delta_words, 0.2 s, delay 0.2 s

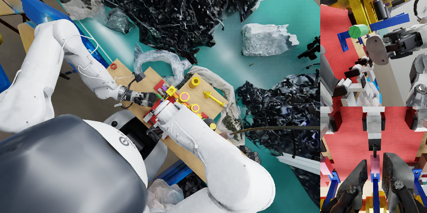R 32 854 25, -2 100 2, -73 -3 69, 18. L -28 829 93, 97 -2 -24, -12 -92 -38, 99. Camera 985, 0 100 8, 100 0 0

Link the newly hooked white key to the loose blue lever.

R up 23 tipaway 0 close 1 L left 14 down 4 away 7 tipaway 2 cw 1 tipleft 4 close 53
